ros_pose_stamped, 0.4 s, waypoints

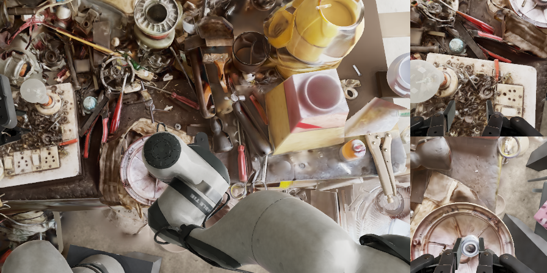R 317 166 102, 2 0 -100, -93 -35 -2, 26. L 358 565 157, 15 -27 -95, -89 -46 0, 47. Camera 187 60 1212, 21 4 -98, 20 -98 0
right_pose: {position: {x: 0.3174, y: 0.1661, z: 0.1022}, orientation: {x: -0.823, y: 0.568, z: -0.008, w: 0.008}}
right_gripper: {position: 0.0261}
left_pose: {position: {x: 0.3581, y: 0.5654, z: 0.1572}, orientation: {x: 0.845, y: -0.512, z: 0.136, w: 0.080}}
left_gripper: {position: 0.0469}

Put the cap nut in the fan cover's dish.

right_pose: {position: {x: 0.3173, y: 0.2143, z: 0.0843}, orientation: {x: -0.843, y: 0.538, z: -0.003, w: -0.001}}
right_gripper: {position: 0.0005}
left_pose: {position: {x: 0.3686, y: 0.6144, z: 0.1487}, orientation: {x: 0.853, y: -0.508, z: 0.104, w: 0.059}}
left_gripper: {position: 0.0471}
